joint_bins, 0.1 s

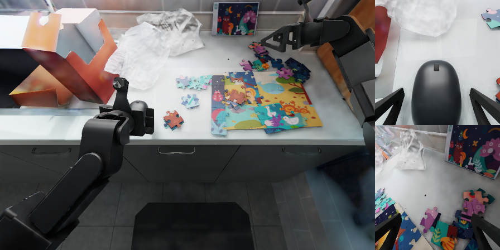R joints -47 30 21 -52 -64 44 55, 728 -251 96, 51 70 -50, 66 -69 -29, 96. L joints 4 -26 -33 122 11 36 -66, 491 175 19, 73 -6 -69, -9 -100 -1, 89. Torso joints 80. Base. Camera 219 25 430, 50 0 -87, -1 -100 0

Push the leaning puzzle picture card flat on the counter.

128 128 128 128 128 128 128 249 134 129 128 134 122 129 115 231 128 128 128 128
